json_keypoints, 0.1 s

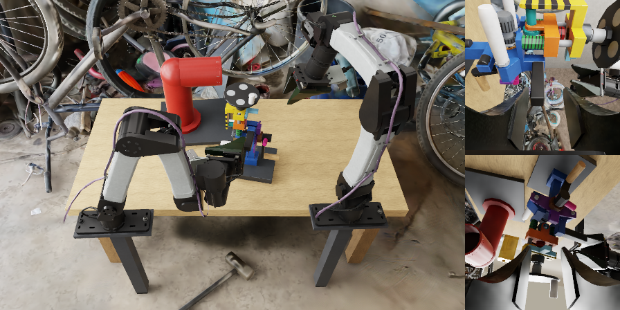R 266 -176 687, 10 23 -97, -97 -18 -15, 38. L 158 -30 599, 98 -21 1, 0 6 100, 43. Camera -578 26 1402, 66 -3 -75, -4 -100 0
{"right": {"points": [254.0, -203.4, 803.1, 294.3, -171.0, 691.0, 238.4, -181.3, 682.7]}, "left": {"points": [40.3, -4.9, 597.1, 157.5, -28.4, 630.3, 157.6, -32.1, 567.2]}}

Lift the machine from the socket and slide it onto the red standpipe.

{"right": {"points": [254.1, -203.4, 803.1, 294.2, -171.0, 691.0, 238.2, -181.3, 682.7]}, "left": {"points": [40.2, -12.5, 588.2, 156.7, -40.2, 620.7, 156.9, -41.7, 557.5]}}
